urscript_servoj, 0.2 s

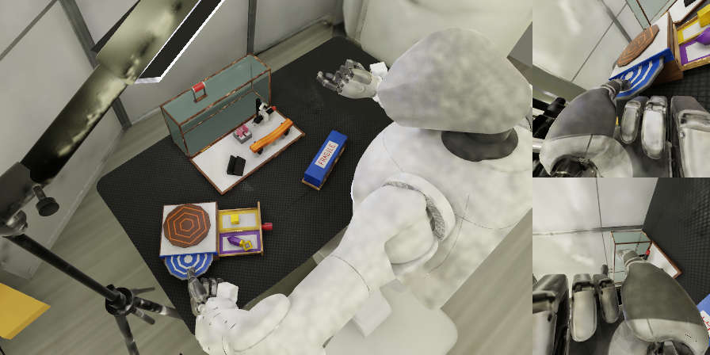R joints 6 -31 79 110 135 -31 1, 496 -143 233, 99 7 -11, -1 -78 -62, 34, tips -42 -76 200, -38 -115 199, -18 -77 99, 1 -78 93, 19 -85 82. L joints 57 -94 -25 89 51 19 2, 314 526 58, 94 -35 -1, -2 -4 -100, 3, tips -39 91 189, -40 101 190, -21 74 101, -1 77 95, 18 83 84. Camera -48 557 1043, 40 -33 -86, -64 -76 0
servoj([0.1068, -0.5346, 1.3843, 1.9231, 2.3579, -0.5432, 0.0140]) # right
rq_move(164) # right
set_thumb([-0.042, -0.076, 0.200]) # right
set_index([-0.038, -0.115, 0.199]) # right
set_middle([-0.018, -0.077, 0.099]) # right
set_ring([0.001, -0.078, 0.093]) # right
set_little([0.019, -0.085, 0.082]) # right
servoj([0.9989, -1.6378, -0.4308, 1.5510, 0.8814, 0.3266, 0.0293]) # left
rq_move(248) # left
set_thumb([-0.039, 0.091, 0.189]) # left
set_index([-0.040, 0.101, 0.190]) # left
set_middle([-0.021, 0.074, 0.101]) # left
set_ring([-0.001, 0.077, 0.095]) # left
set_little([0.018, 0.083, 0.084]) # left

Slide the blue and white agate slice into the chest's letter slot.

rq_move(159) # right
set_thumb([-0.042, -0.076, 0.199]) # right
servoj([1.0012, -1.6350, -0.4282, 1.5550, 0.8835, 0.3193, 0.0310]) # left
rq_move(255) # left
